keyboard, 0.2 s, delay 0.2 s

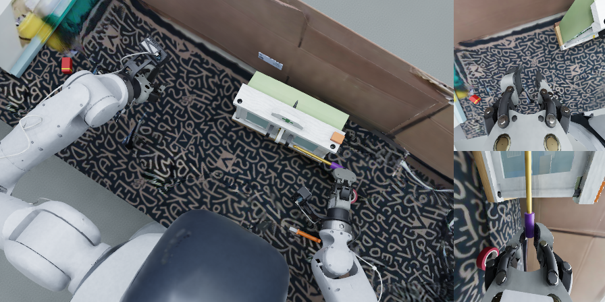R 313 1173 141, 20 25 95, 12 -97 23, 17. L -169 1054 357, 45 79 42, 68 0 -73, 23. Camera 1272, 0 99 17, 100 0 0

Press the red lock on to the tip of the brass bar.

R> a4 r1 w2 x17
